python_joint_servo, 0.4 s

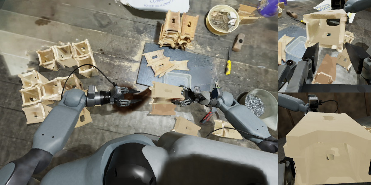R joints -50 56 -23 81 44 16 -64, 274 84 308, -13 99 6, 97 14 -22, 74. L joints 117 -35 -49 -100 -49 -16 68, 226 238 338, 31 -92 -25, -90 -37 24, 45. Camera 86 226 1069, 21 2 -98, 21 -98 3
right.servo_j([-0.864, 0.978, -0.399, 1.413, 0.769, 0.287, -1.110])
right.gripper.move(0.074)
left.servo_j([2.045, -0.604, -0.858, -1.747, -0.852, -0.273, 1.189])
left.gripper.move(0.045)

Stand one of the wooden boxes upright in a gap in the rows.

right.servo_j([-0.875, 1.034, -0.410, 1.388, 0.780, 0.324, -1.126])
right.gripper.move(0.033)
left.servo_j([2.046, -0.562, -0.845, -1.715, -0.906, -0.326, 1.253])
left.gripper.move(0.044)
